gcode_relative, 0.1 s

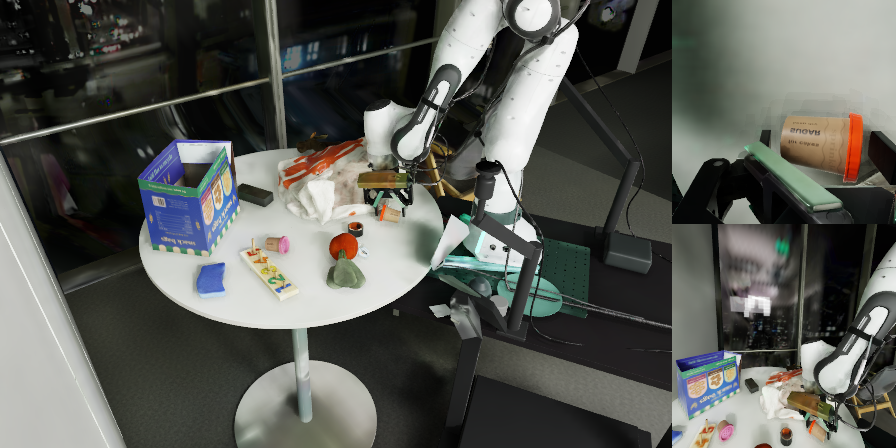R 281 66 26, -13 -3 -99, 97 18 -14, 78. Camera -122 1255 873, 36 -73 -58, -90 -44 -1

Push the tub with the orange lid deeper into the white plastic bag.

G91 G1 X0.0 Y0.0 Z0.0 A0.0 B0.0 C0.0 S77.6
